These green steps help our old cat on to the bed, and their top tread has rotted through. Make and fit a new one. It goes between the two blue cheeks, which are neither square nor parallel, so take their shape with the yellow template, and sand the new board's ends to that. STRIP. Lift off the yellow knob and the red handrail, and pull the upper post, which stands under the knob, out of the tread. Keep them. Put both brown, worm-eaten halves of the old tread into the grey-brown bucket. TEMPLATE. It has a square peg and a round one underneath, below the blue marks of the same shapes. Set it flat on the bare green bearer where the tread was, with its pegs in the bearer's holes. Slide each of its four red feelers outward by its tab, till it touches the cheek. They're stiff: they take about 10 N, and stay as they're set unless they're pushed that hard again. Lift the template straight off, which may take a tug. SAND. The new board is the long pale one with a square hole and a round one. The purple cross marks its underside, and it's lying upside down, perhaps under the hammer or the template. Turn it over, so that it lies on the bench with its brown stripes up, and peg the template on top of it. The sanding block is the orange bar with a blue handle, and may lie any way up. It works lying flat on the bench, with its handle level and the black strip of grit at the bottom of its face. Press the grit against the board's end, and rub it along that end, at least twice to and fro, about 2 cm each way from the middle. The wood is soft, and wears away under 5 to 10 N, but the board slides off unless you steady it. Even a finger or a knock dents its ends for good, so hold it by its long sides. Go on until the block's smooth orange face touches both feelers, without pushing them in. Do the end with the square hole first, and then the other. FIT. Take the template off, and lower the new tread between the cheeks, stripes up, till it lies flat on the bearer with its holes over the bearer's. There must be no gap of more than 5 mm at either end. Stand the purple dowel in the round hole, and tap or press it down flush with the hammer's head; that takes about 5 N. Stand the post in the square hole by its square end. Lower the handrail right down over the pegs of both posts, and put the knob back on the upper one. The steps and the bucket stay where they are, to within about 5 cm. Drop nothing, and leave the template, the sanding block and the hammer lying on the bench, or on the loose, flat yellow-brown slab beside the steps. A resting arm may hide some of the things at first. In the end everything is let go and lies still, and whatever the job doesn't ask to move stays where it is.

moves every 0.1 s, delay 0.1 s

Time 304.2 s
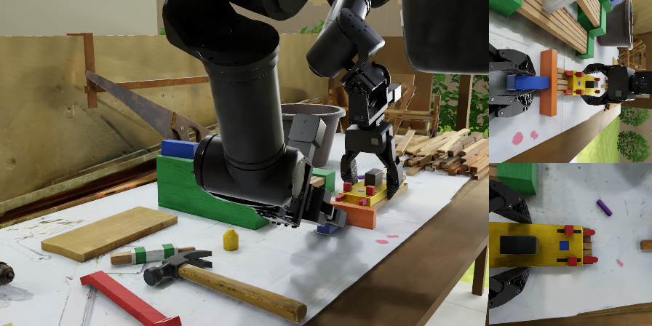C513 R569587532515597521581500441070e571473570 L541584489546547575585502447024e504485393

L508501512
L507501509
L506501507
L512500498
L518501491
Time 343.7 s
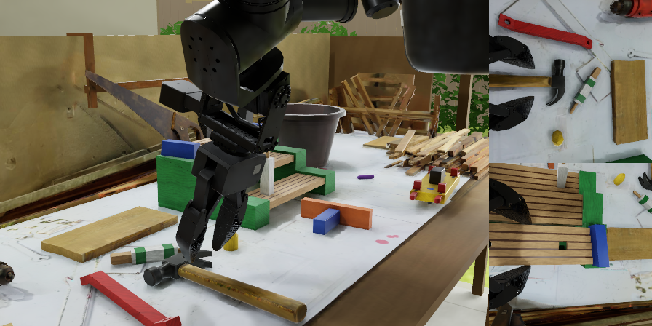C513 R488560544485597480419499559076e575479570 L485576430473594521562500579049e514445368

R500500500500500500507
hold
hold
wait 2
R501496501
R501492501
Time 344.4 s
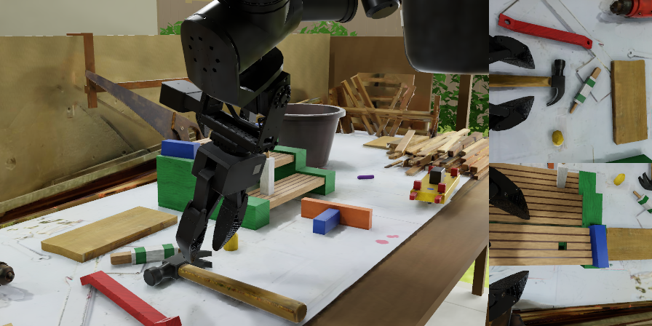C513 R488560544485597480419499559087e575479570 L485576430473594521562500579049e514445368

R500489502
R500489502
R501489502
R501489502
R500489502
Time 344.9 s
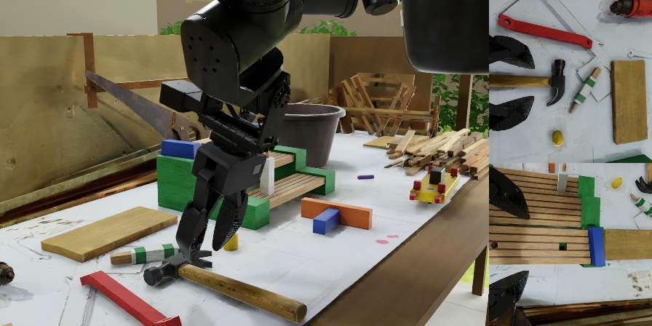C513 R488555544485597480419499559087e575477572 L485576430473594521562500579049e514445368

R500489502
R500493501
R500497501
hold
hold
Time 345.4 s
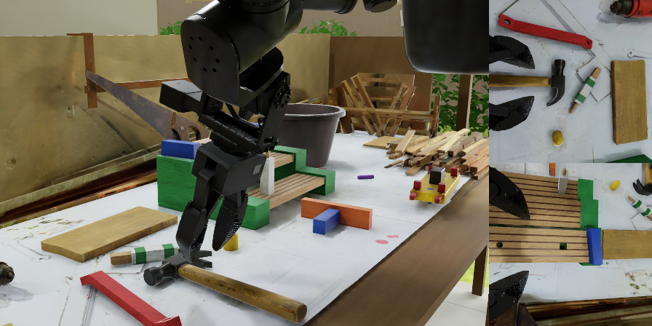C513 R488552545485597480419499559087e575475573 L485576430473594521562500579049e514445368

Re500499501
R502499500e500497502
R503498499499501499500e499494503
R506497498499502498500e499491504
R508496499499502498500e499488505
R511496498499502497500e499485507
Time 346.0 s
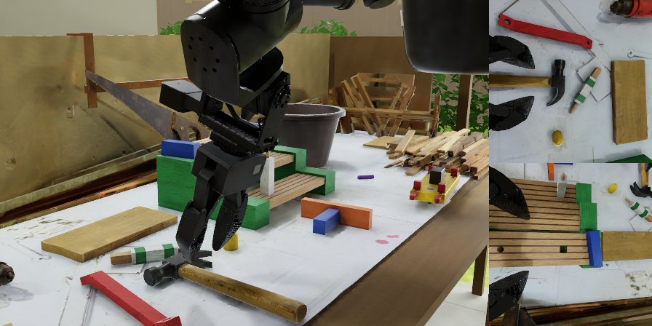C513 R490551544486597479420502560087e575472574 L485576430473594521562500579049e514445368

R513496499499502496500e499483507
R516495500499502496500e500481508
R520495502500504495500e501479509
R524495503500504493500e501478508
R527494503500504493500e502477508
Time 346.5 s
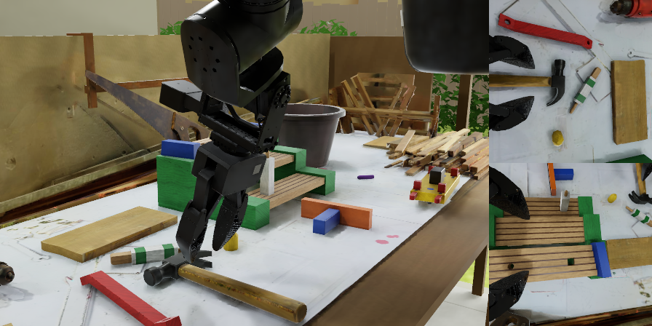C513 R501549542495597476425512565087e576462579 L485576430473594521562500579049e514445368

R531494506501505492500e503476509
R534493506501505491500e504475508
R535492506501506491500e504475508
R537491507502506491500e506476507
R538489508502506491500e506477507
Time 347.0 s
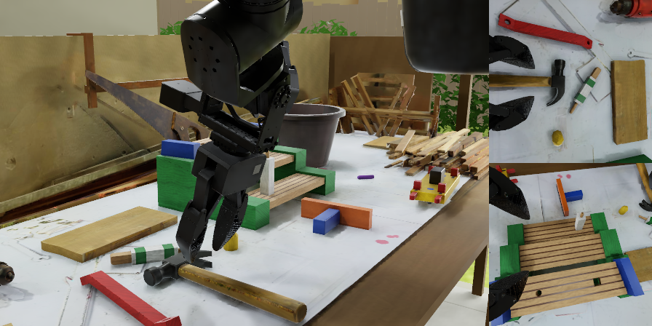C513 R517546543507597476434523572087e577452582 L485576430473594521562500579049e514445368

R538488506502505490500e506478506
R537488506502505490500e506479505
R535487504501505492500e507480505
R533487505501505492500e508481505
R529488504502505493500e506484503
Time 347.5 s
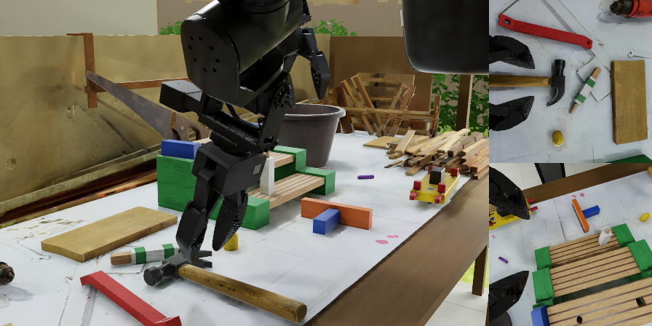C513 R537540545521595476446532578087e580441585 L485576430473594521562500579049e514445368

R524489502501504494500e505487502
R520490502500503495500e505490502
R515493502501502496500e503492501
R509496501e501495500
R503499501e501498500
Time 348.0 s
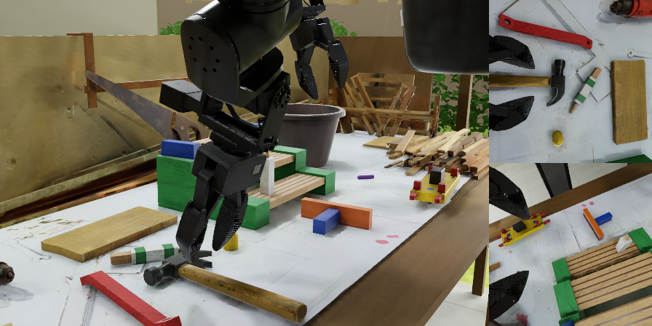C513 R547535545529593476454536581087e583436586 L485576430473594521562500579049e514445368

hold
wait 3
R501504501500501500500e499501500
R503514505502503499500e498506500
R506528510505505498500e496512499
R511541514507507497500e494518498
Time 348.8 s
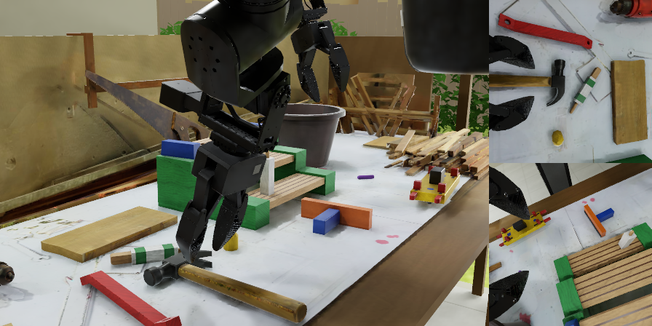C513 R548539547528593477456533583087e583437586 L485576430473594521562500579049e514445368

R518549519509508495500e494521498
R523554525512509494500e494524497
R527554528514510494500e495525497
R531550531515509494500e497525497
R533543532515508493500e498523497
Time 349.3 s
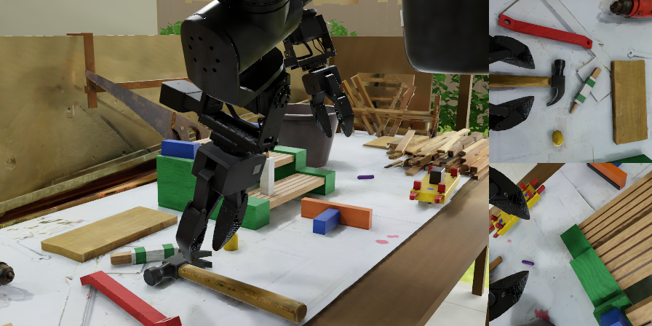C513 R557564560532594493472517595087e580447585 L485576430473594521562500579049e514445368

R531535529514506494500e498520496
R525525523511504495500e499515497
R516514514507502497500e499509498
R506506505503501499500e499504499
R501502500
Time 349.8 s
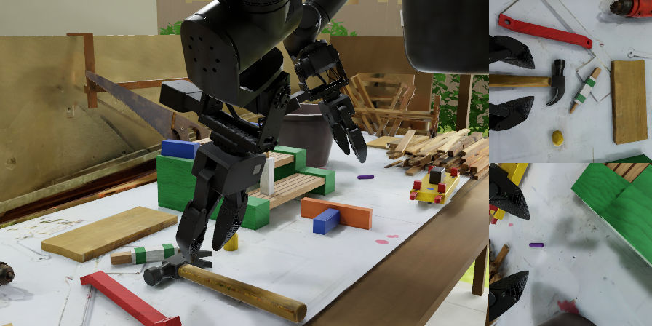C513 R569577572540592508481500598087e580455584 L485576430473594521562500579049e514445368

hold
hold
hold
R502509499e499506498
R505524500e498516495
R507528500e498519494
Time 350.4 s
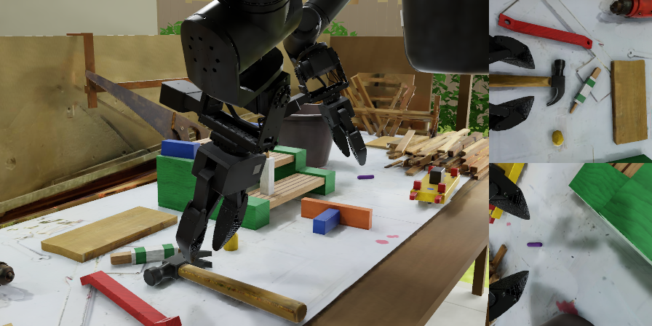C513 R569580572539592508481499598087e580456584 L485576430473594521562500579049e514445368

R506515499e499511496
R501504499
hold
hold
hold
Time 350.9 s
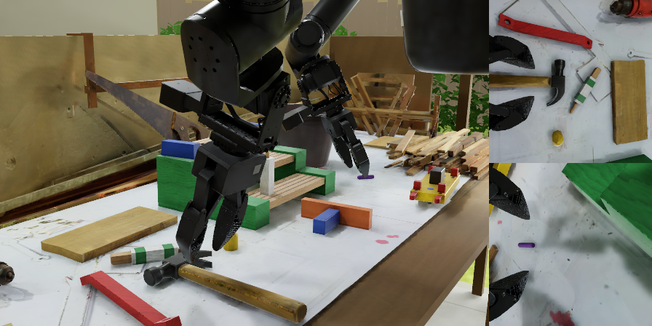C513 R571585572540591508481500598087e579460582 L485576430473594521562500579049e514445368

hold
R499501500500499500460
R499501500500499500460
R500501500500500500460
R500501500500500500460
R500501500500500500460
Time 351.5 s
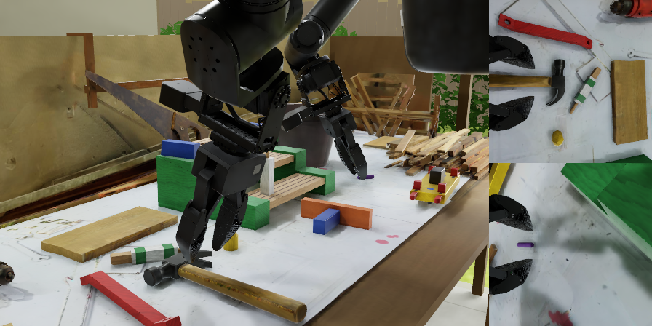C513 R570586572540591508480500598039e579460582 L485576430473594521562500579049e514445368

R500500500500500500461
R500500500500500500475
R500500500500500500490
R500500500500500500492
R500500500500500500492
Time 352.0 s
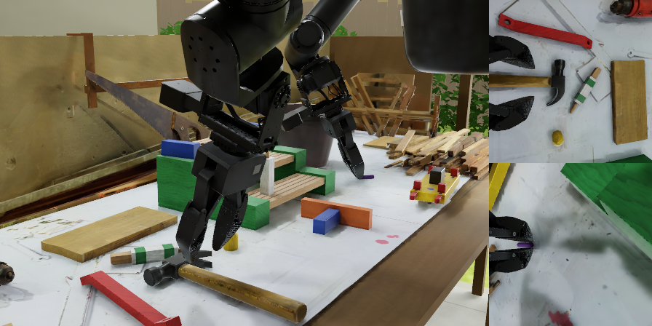C513 R570586572540591508480500598009e579460582 L485576430473594521562500579049e514445368

R500496500500500500492
R500492500
R499487500
R499485501
R499490501
R500496501
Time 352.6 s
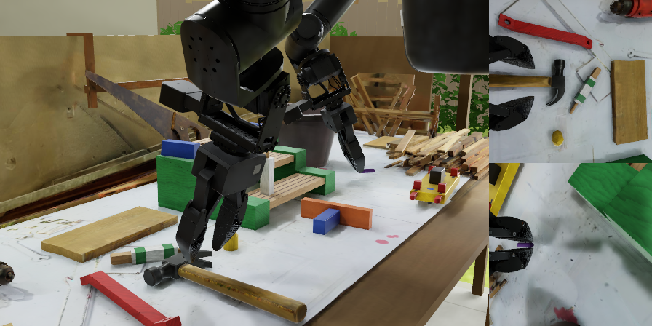C513 R570581571540591508480500598009e580457583 L485576430473594521562500579049e514445368

hold
hold
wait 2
R499499498498500501492e503499502
R494496492495501504492e511496508
R487491484491503509492e522491516
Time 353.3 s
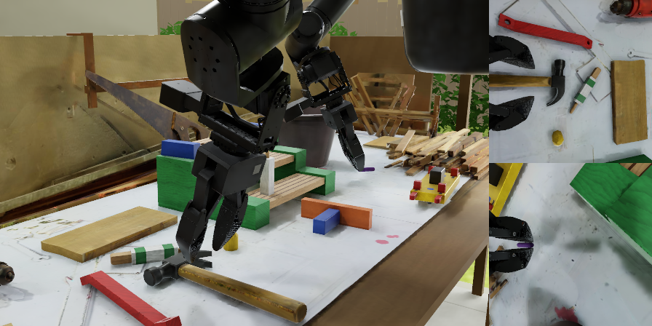C513 R570580571539592506481502598009e582456585 L485576430473594521562500579049e514445368

R478483475487504515492e534486522
R470472471485504520492e544483525
R461459469484503523492e551483523
R455446471485502526491e556483520
R453436473487501529491e559484515
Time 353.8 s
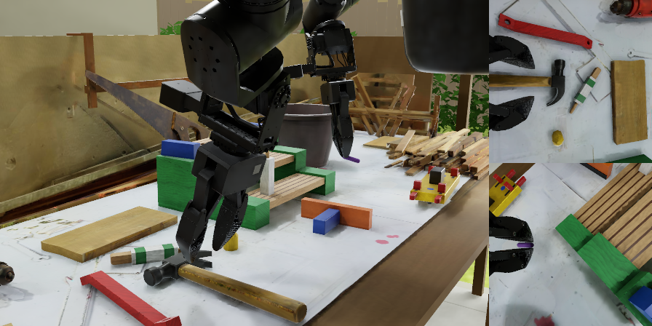C513 R556567557508598481483520597009e601450595 L485576430473594521562500579049e514445368

R458430477489499529491e560486510
R465430481492498527491e555489505
R473436486495498524491e547492501
R483449490497497518491e537495499
R491469494499498511491e522497498
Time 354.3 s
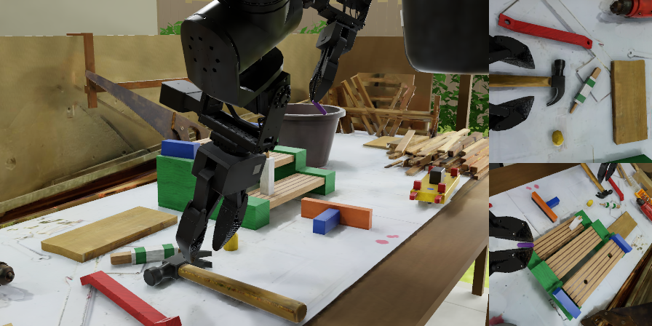C513 R538534547464587466470524592009e627444599 L485576430473594521562500579049e514445368

R496487497500499505491e509499499
R500498499
R500500500
hold
hold
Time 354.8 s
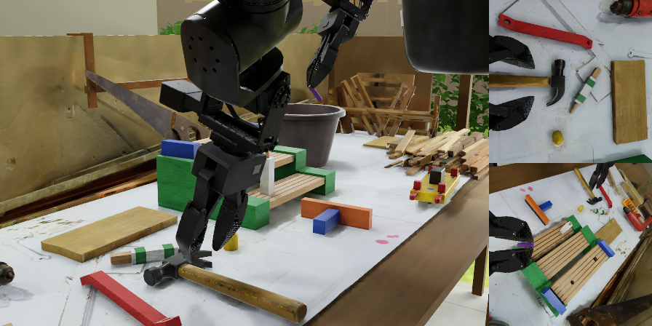C513 R536529546459584465467522592009e632444598 L485576430473594521562500579049e514445368

R496502501500501501491e499502500
R485505506500502504491e497505500
R471509511500504507491e494510501
R461514515500506510491e491516501
R455517517501506513491e490521500
R454520518501506515491e490526499
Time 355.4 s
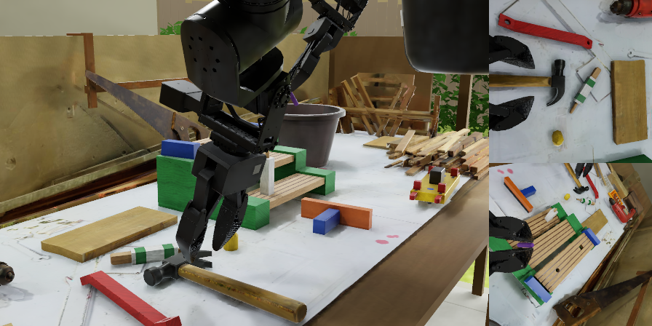C513 R522532552445578469471517594009e630449598 L485576430473594521562500579049e514445368

R455521516501506516491e490530497
R461523513501506516491e491533496
R468522508501504516491e493534494
R476522503500503515491e496534492
R484520498500502514491e498533491
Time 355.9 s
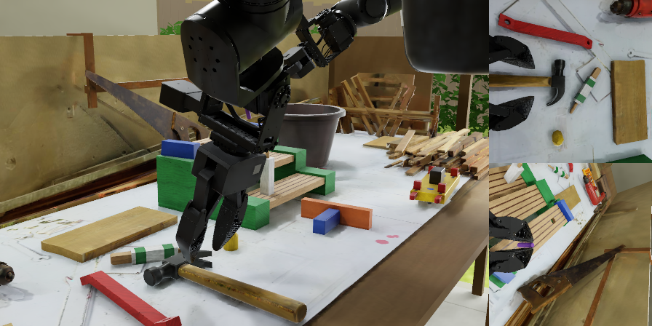C513 R500539560421557477476505597009e626463596 L485576430473594521562500579049e514445368

R491518494500501512491e500529490
R497515492500500509491e501525491
R500511493500500507491e502519492
R500507495499500504491e501511495
R500505497e500505498
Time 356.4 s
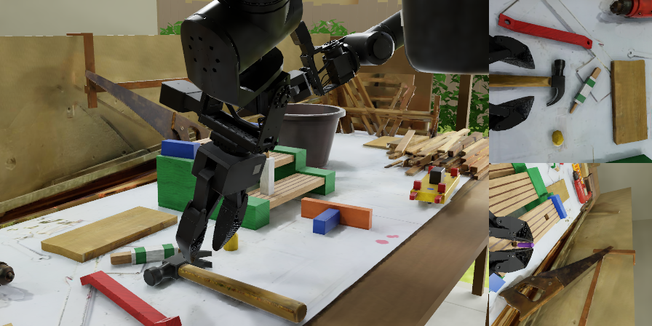C513 R496545557411541478476500597009e626475592 L485576430473594521562500579049e514445368

hold
hold
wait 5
R501502501
R502504501
R502504501
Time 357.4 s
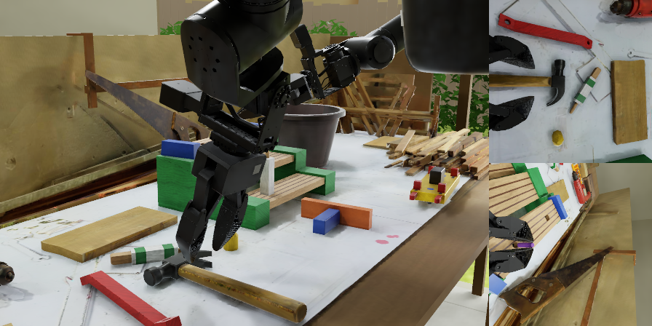C513 R496546557411540478476500597009e626477592 L485576430473594521562500579049e514445368

R501505500
R501506500
R501505499
R501506499
R502508500
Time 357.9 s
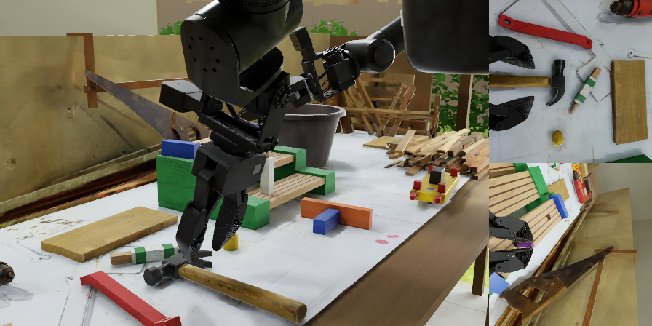C513 R496547557411539478476500597009e626477591 L485576430473594521562500579049e514445368

R503509500
R503510500
R504512500
R504514500
R505515500
